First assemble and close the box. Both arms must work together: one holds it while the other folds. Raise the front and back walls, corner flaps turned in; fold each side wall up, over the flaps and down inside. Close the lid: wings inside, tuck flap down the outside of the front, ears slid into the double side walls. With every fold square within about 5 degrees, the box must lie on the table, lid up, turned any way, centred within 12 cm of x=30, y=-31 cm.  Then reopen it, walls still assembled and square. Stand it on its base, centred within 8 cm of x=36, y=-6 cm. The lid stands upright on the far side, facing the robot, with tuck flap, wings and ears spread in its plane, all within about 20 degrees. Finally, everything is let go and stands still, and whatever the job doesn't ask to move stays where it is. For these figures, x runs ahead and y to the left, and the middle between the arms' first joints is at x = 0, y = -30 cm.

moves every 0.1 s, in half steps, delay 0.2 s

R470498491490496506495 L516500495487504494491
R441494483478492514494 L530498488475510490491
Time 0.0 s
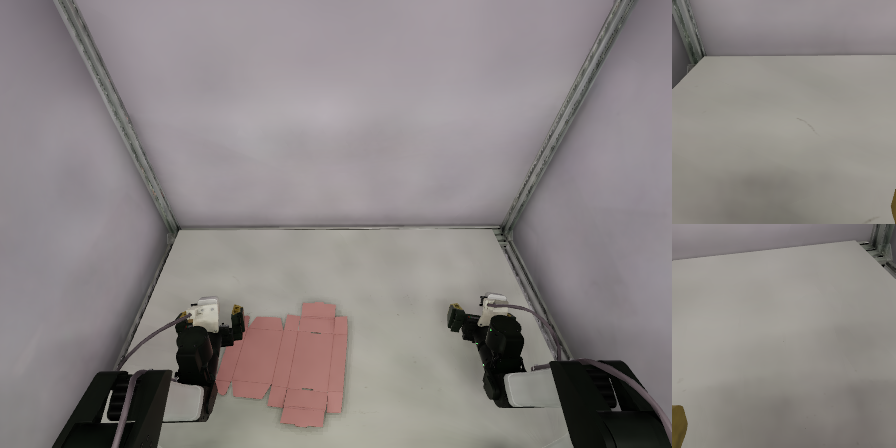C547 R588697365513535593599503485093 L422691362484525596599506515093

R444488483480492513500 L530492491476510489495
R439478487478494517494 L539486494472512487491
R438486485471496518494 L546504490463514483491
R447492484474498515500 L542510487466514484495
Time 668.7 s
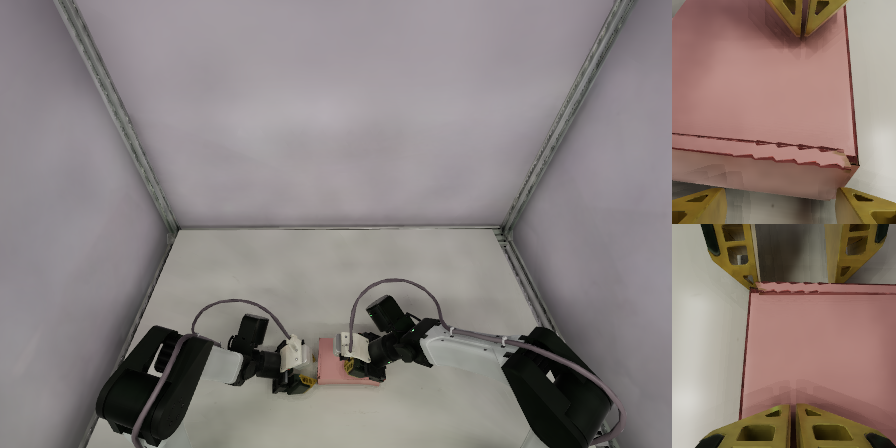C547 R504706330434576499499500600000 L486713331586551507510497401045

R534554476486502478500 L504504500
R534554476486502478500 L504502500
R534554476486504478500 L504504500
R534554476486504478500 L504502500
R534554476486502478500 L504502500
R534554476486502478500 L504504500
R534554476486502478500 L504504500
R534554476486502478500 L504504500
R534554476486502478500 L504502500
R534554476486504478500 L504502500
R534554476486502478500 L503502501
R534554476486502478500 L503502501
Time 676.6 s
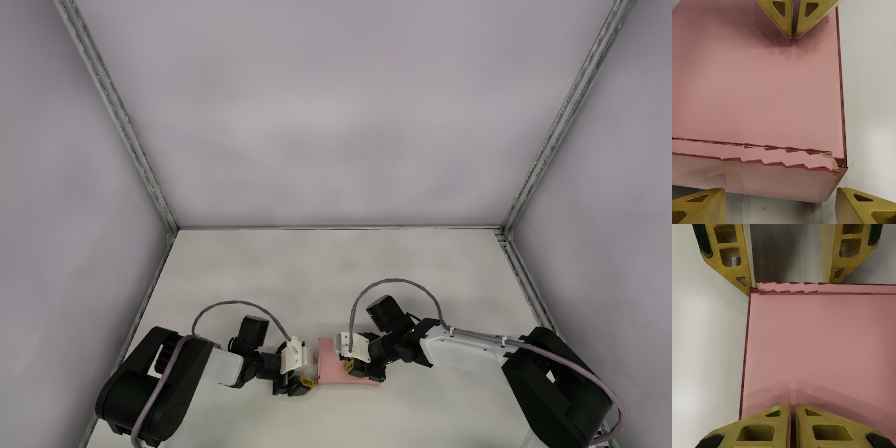C547 R504706330434576499499500600000 L486714330586550507509497400045

R534554476486502478500
R534554476486502478500
R534554476486504478500
R534554476486502478500
R534554476486504478500 L497500499
R534554476486502478500
R534554476486502478500 L497500502
R534554476486504478500
R534554476486504478500 L499498503
R534554476486502478500 L500498504
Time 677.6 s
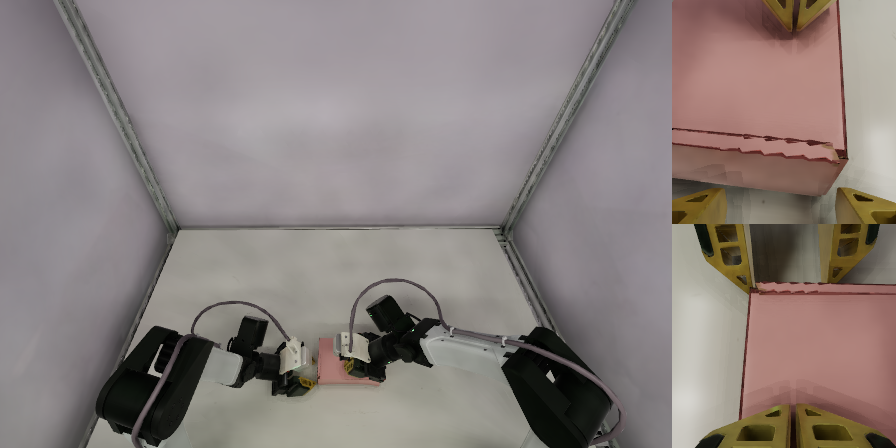C547 R504706330434576499499500600000 L486714330586551507510497401045

R534554476486502478500 L500498504
R534554476486502478500 L501498502
R534554476486504478500
R534554476486504478500
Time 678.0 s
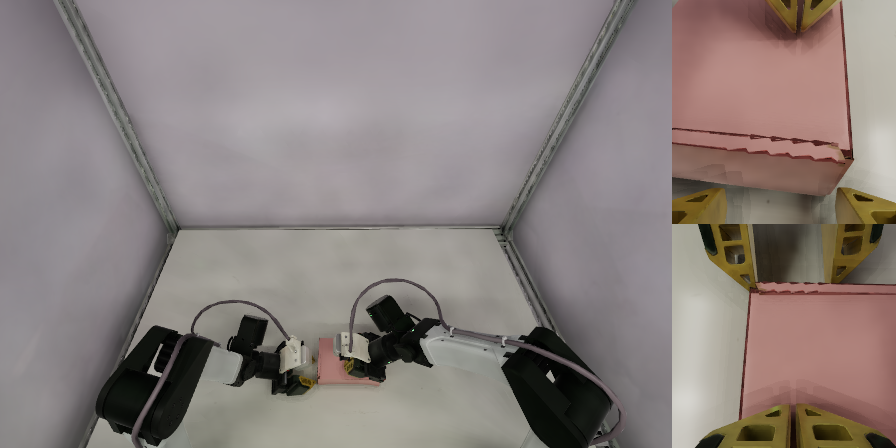C547 R504706330434576499499500600000 L486714331586551507510497401045

R534554476486504478500
R534554476486502478500
R534554476486502478500
R534554476486502478500
R534554476486504478500 L500498500
R534554476486504478500 L501498502
R534554476486502478500
R534554476486502478500 L504498502
R534554476486504478500 L505498504
R534554476486504478500 L507498503
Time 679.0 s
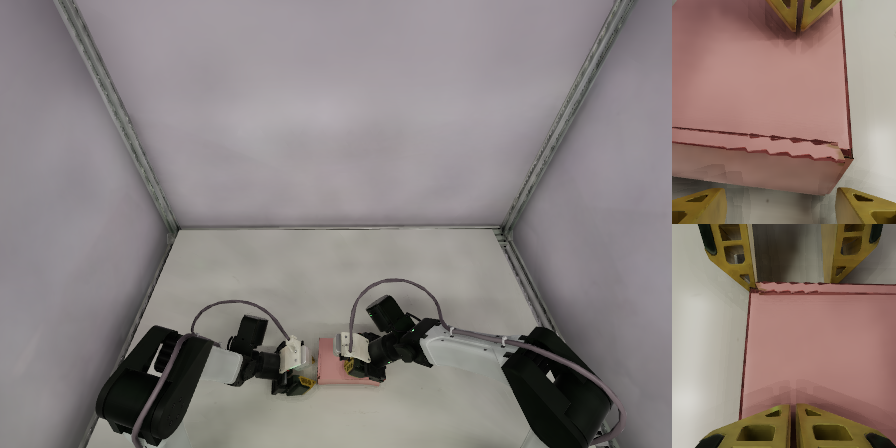C547 R504706330434576499499500600000 L486714330586551507510497401045

R534554476486502478500 L508498505
R534554476486502478500 L508498505
R534554476486504478500 L508498505
R534554476486504478500 L510498505
R534554476486502478500 L509498503
R534554476486502478500 L509498506
R534554476486504478500 L507498507
R534554476486504478500 L507498507
R534554476486502478500 L507498507
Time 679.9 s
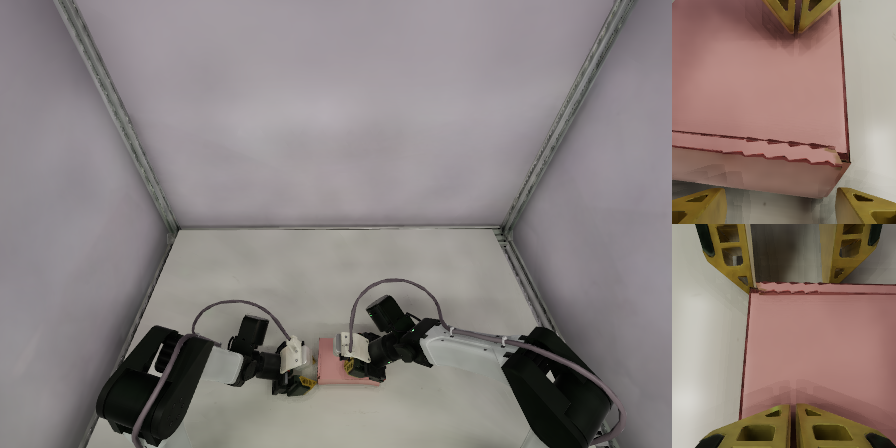C547 R504706330434576499499500600000 L486714330586551506510496401045

R534554476486502478500 L507498507
R534554476486504478500 L505498508
R534554476486504478500 L503498508
R534554476486502478500 L503498508
R534554476486502478500 L504498507
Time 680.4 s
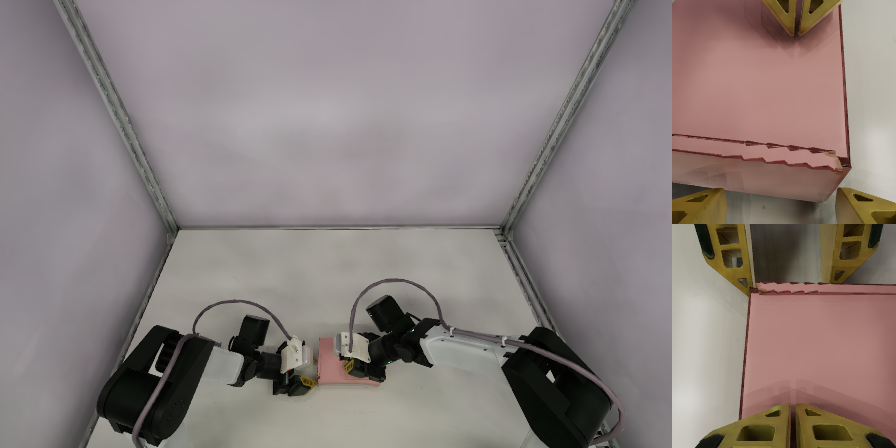C547 R504706330434576499499500600000 L486714330586551506510495401045

R534554476486504478500 L504498507
R534554476486504478500 L504498507
R534554476486502478500 L504496507506500501500
R534554476486502478500 L503496508507500500500
R534554476486504478500 L504496507507500500500
R534554476486504478500 L504496507
R534554476486504478500 L503496505
R534554476486502478500 L503496505
R534554476486502478500 L503496505
R534554476486504478500 L503496505
R534554476486504478500 L503496505
R534554476486502478500 L503496505
R534554476486502478500 L503496505
R534554476486504478500 L504496502
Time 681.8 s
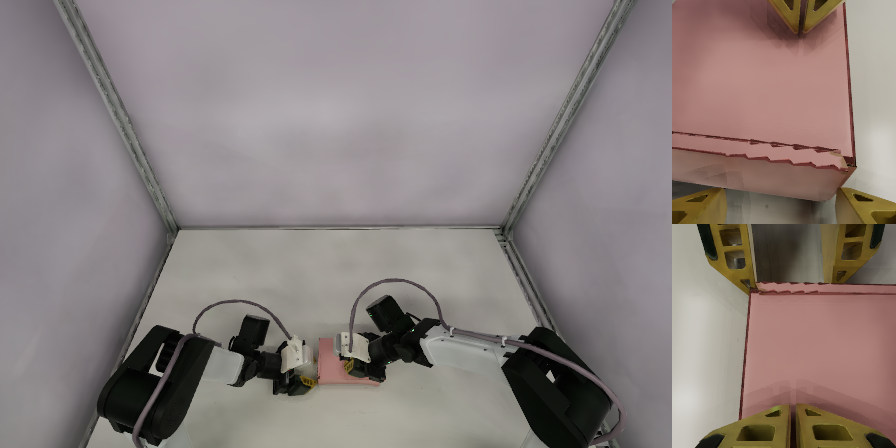C547 R504706330434576499499500600000 L486714331586551507511496401045

R534554476486502478500 L504496502
R534554476486502478500 L502496503
R534554476486504478500 L502496503
R534554476486502478500 L501496502
R534554476486502478500
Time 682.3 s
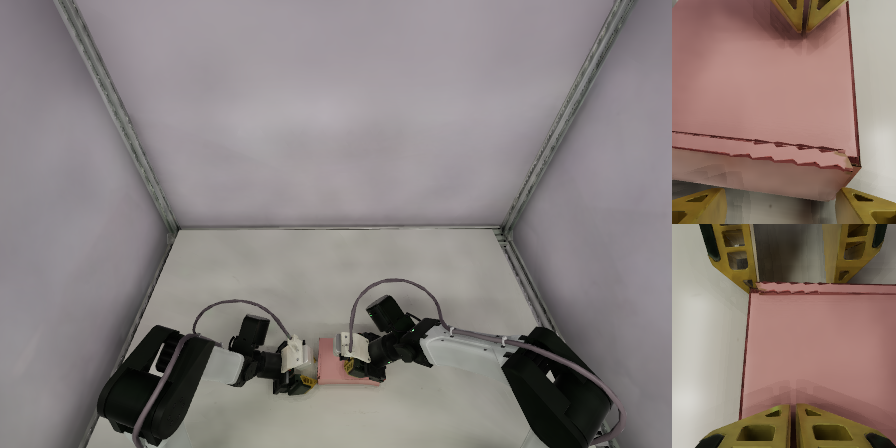C547 R504706330434576499499500600000 L486714331585552508511496401045

R534554476486504478500
R534554476486504478500
R534554476486502478500
R534554476486502478500
R534554476486504478500
R534554476486504478500
R534554476486502478500
R534554476486502478500
R534554476485504476500
R534554476486504478500
R534554476486502478500 L503498498
R534554476486502478500 L504498495
R534554476486504478500 L505496492
R534554476486504478500 L504496488
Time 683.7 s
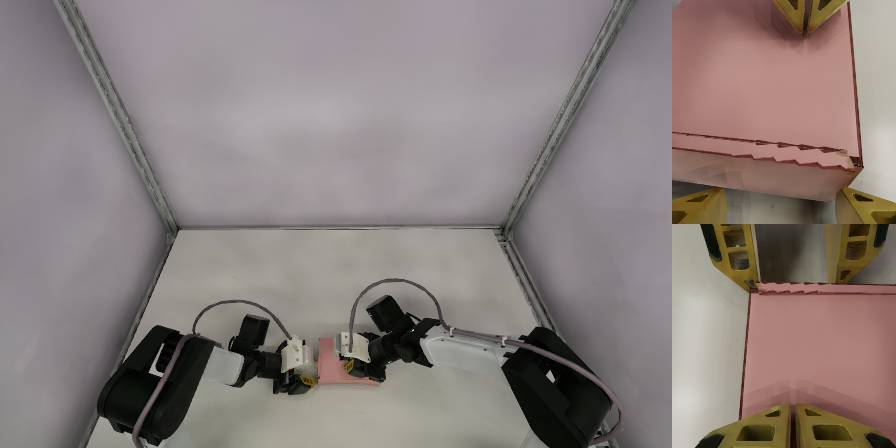C547 R504706330434576499499500600000 L486714331585551508511498401045

R534554476486502478500 L505494482
R534554476486504478500 L505492478
R534554476486504478500 L504490473
R534554476486502478500 L504488469491502501500
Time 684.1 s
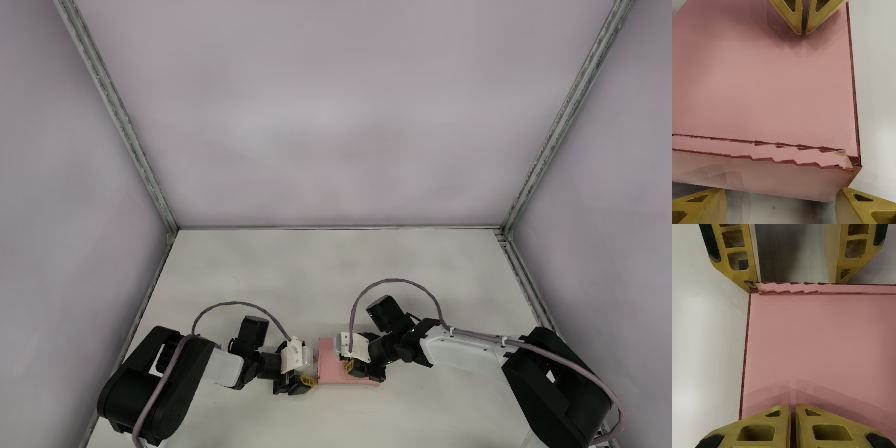C547 R504706330434576499499500600000 L486714331586551510511500401045

R534554476486504478500 L505484471490502499500
R534554476486504478500 L507482470490502499500
R534554476485504476500 L506482468487502499500
R534554476486504478500 L506482468487502499500
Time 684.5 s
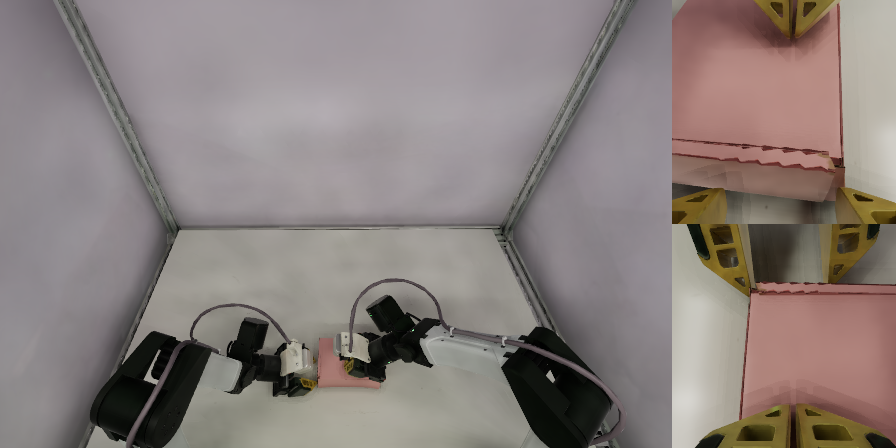C547 R504706330434576499499500600000 L486713330585551511511503401045

R534554476486502478500 L506486472486502497500
R534554476486502478500 L505490475485502498500
R534554476486504478500 L500498478486500500500
R534554476486504478500 L499498479486500500500
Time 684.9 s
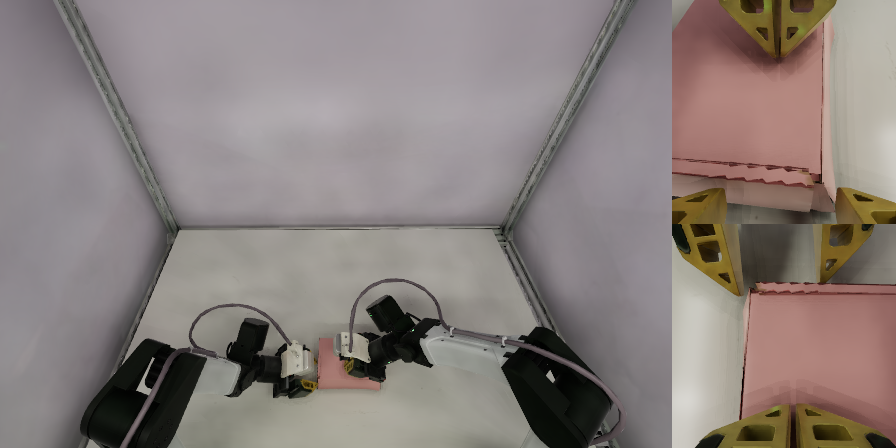C547 R504706330434576499499500600000 L487711328586550511510504401045

R534554476486502478500 L499498479486500500500
R534554476485504476500 L499498479486500500500
R534554476486504478500 L499498479486500500500
R534554476486504478500 L499498479487500499500
R534554476486502478500 L499498479488500500500
R534554476486502478500 L499498479488500500500
R534554476486504478500 L499498479488500500500
R534554476486504478500 L499500479488500500500
R534554476486504478500 L499500479488500500500
R534554476486504478500 L499500479488500500500
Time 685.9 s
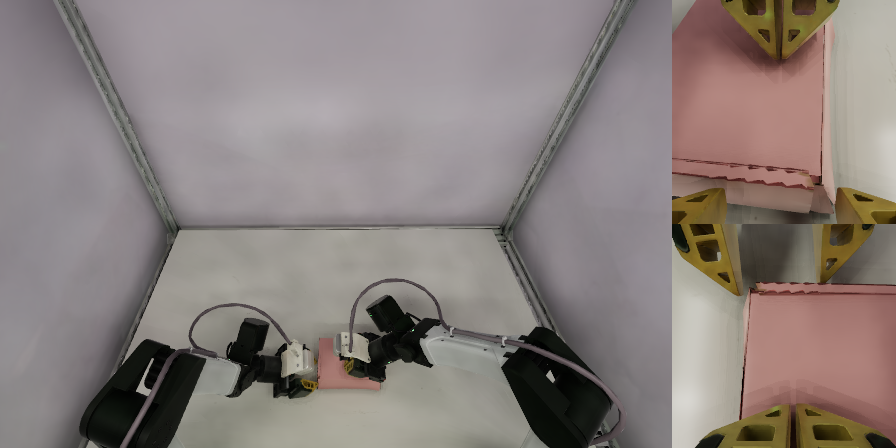C547 R504706330434576499499500600000 L487710328586550511511503401045

R534554476486502478500 L499500479488500500500
R534554476486502478500 L499500479488500500500
R534554476486504478500 L500500481488502500500
R534554476486502478500 L499504484489502502500
R534554476486502478500 L499504487491502501500
R534554476486504478500 L500504488491502501500
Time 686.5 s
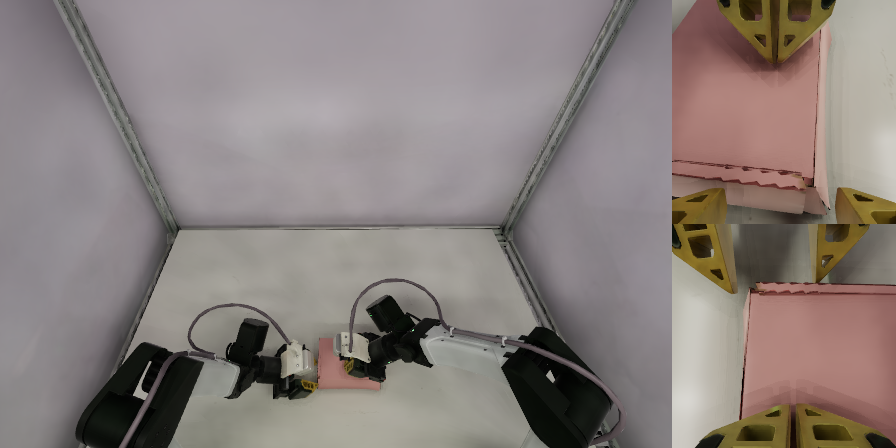C547 R504706330434576499499500600000 L487710328586550510511501401045

R534554476485504476500 L498504489493502500500
R534554476486502478500 L498504489493502500500
R534554476486502478500 L498504489493502500500
R534554476485504476500 L498504489493502500500
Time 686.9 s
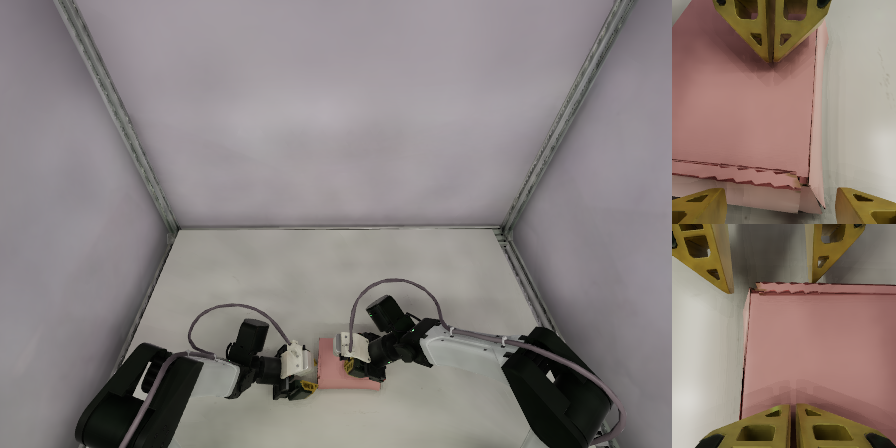C547 R504706330434576499499500600000 L487710327586550510511501401045

R534554476486504478500 L499504491494502502500
R534554476486502478500 L492504491494500502500
R534554476486502478500 L484506494493496500500
R534554476486504478500 L479508497493496500500
R534554476486504478500 L473512498494494502500
R534554476486502478500 L475518506495492503500
R534554476486502478500 L478526510495490503500
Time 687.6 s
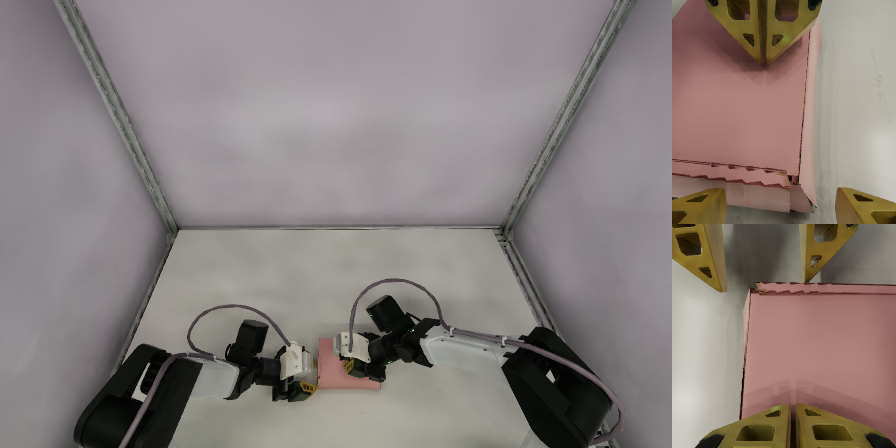C547 R504706330434576499499500600000 L487710326586550509510499401045

R534554476486504478500 L482524509496492505500
R534554476486504478500 L485526514498492504500
R534554476486502478500 L486528519498494504500
R534554476485502476500 L486528519496494505500
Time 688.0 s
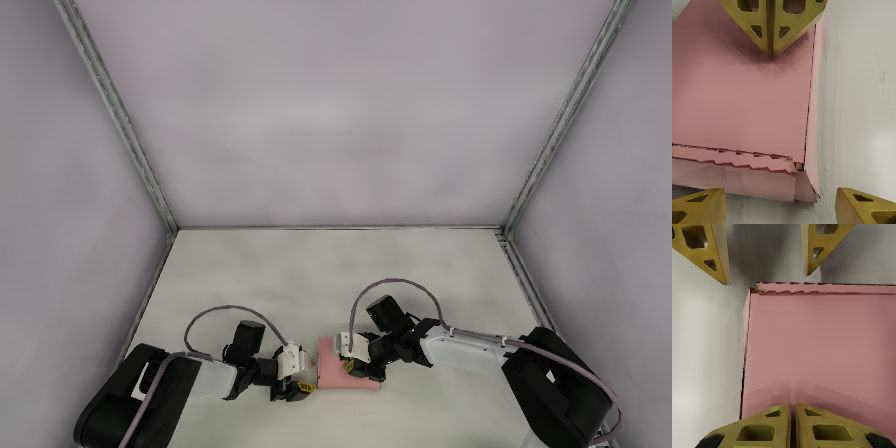C547 R504706330434576499499500600000 L486710327586549510512499401045

R534554476486502478500 L490524521496494505500
R534554476486504478500 L493518526499494503500
R534554476486504478500 L494514528499494503500
R534554476485502476500 L496512527501494502500
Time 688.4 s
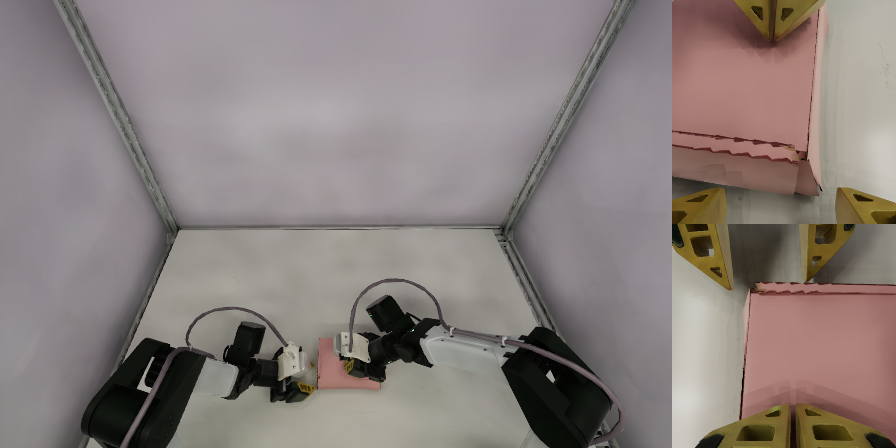C547 R504706330434576499499500600000 L485712327586550509512497401045

R534554476486502478500 L495508525501494502500
R534554476486502478500 L493510523499494503500
R534554476486504478500 L492510522499494503500
R534554476486504478500 L492512522499494503500
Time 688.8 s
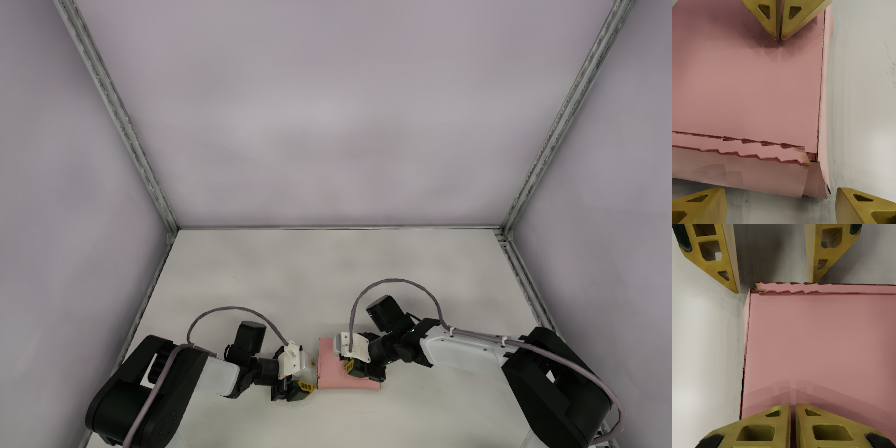C547 R504706330434576499499500600000 L486713328586550510513498401045

R534554476486502478500 L492512522499494503500
R534554476486502478500 L491512520499494503500
R534554476486504478500 L491512520498494504500
R534554476486504478500 L493512519498494504500
R534554476486502478500 L493512519498494504500
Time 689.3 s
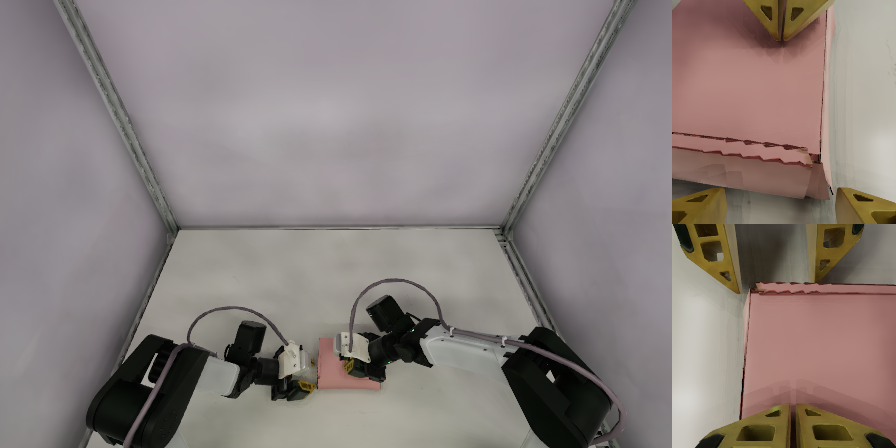C547 R504706330434575499499500600000 L486712328586549510513498401045

R534554476486502478500 L491512520498494504500
R534554476486504478500 L490512521498494504500
R534554476486504478500 L491512520498494504500
R534554476486502478500 L491512520498494504500
R534554476486502478500 L492512517498494504500
R534554476486504478500 L490512518498494504500
R534554476486504478500 L490512518498494504500
R534554476486502478500 L490512518498494504500
R534554476486502478500 L492512517498494504500
R534554476486504478500 L492512517498494504500
R534554476486504478500 L493512514498496504500
R534554476485502476500 L493512514498496504500
R534554476486502478500 L493512514498496504500
R534554476486502478500 L491512513498496504500
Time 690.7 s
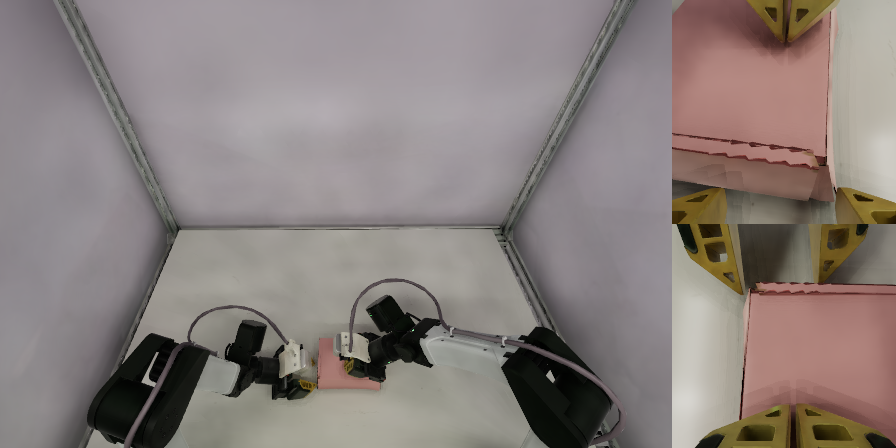C547 R504706330434575499499500600000 L486713329586549510513498401045

R534554476486504478500 L490510511498496504500
R534554476486504478500 L492512510498496504500
R534554476486504478500 L490512511498496504500
R534554476486502478500 L489512509498496504500
R534554476485502476500 L489512509498496504500
R534554476486502478500 L489512509498496504500
R534554476486504478500 L489512509498496504500
R534554476486504478500 L492512510498496504500
R534554476486502478500 L494510509
R534554476486502478500 L496508505
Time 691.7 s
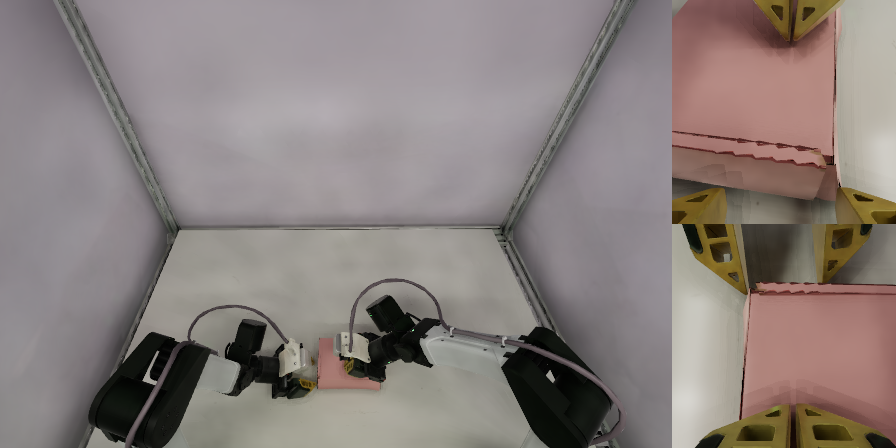C547 R504706330434575499499500600000 L486713329586549511513498401045

R534554476486504478500 L496506505
R534554476485504476500 L495506503
R534554476486502478500 L495506503
R534554476486504478500 L495506503
R534554476486504478500 L495506503
R534554476486504478500 L497506502
R534554476485504476500 L497506502
R534554476486504478500 L497506502
R534554476486502478500 L497506502
R534554476486502478500 L497506502
R534554476485504476500 L497506502
R534554476486504478500 L497506502
R534554476486502478500 L497506502
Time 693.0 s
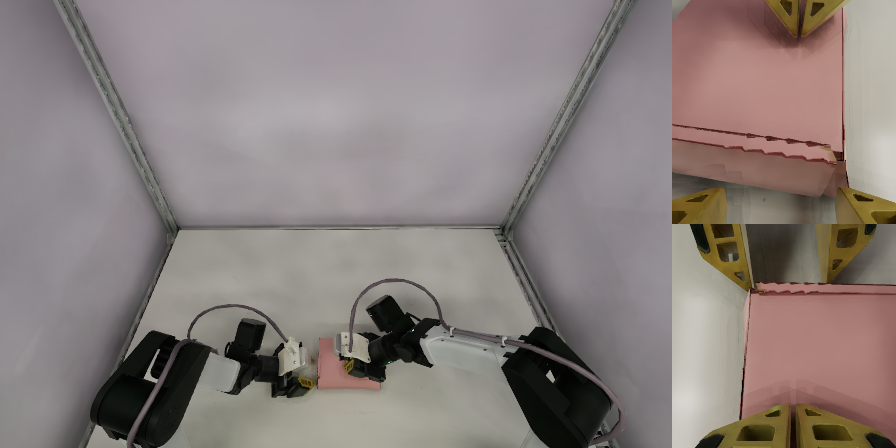C547 R504706330434575499499500600000 L485713330586550511514497401045

R534554476485502476500 L498506501
R534554476486504478500 L498504501
R534554476486504478500 L498504501
R534554476486502478500
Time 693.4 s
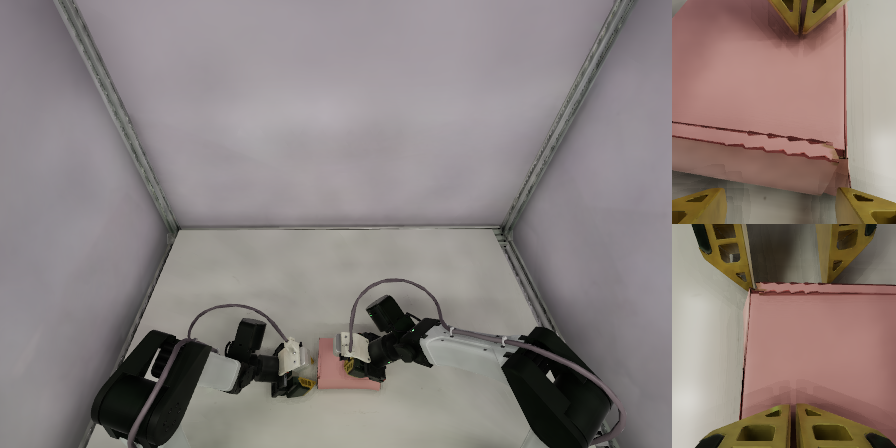C547 R504706330434575499499500600000 L485713330586550511514497401045

R534554476486502478500
R534554476486504478500
R534554476486502478500
R534554476486502478500
R534554476486504478500
R534554476486504478500
R534554476486502478500
R534554476486502478500
